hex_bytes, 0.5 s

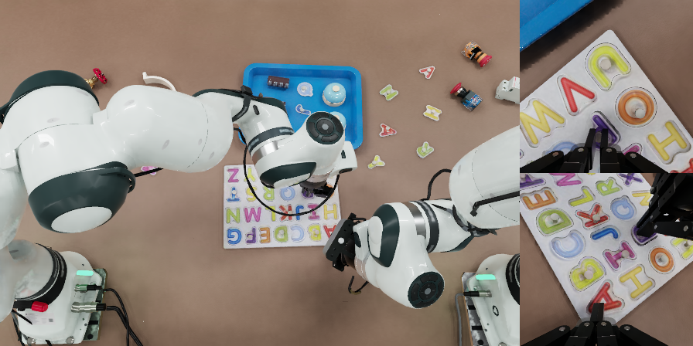R 161 1021 213, -28 85 45, 50 -27 82, 0. L 94 1019 338, 0 100 -1, 81 0 -59, 9. Camera 1043, -3 93 35, 100 3 0

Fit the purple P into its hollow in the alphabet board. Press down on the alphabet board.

800800800800800800FF981680F814800800800FFD
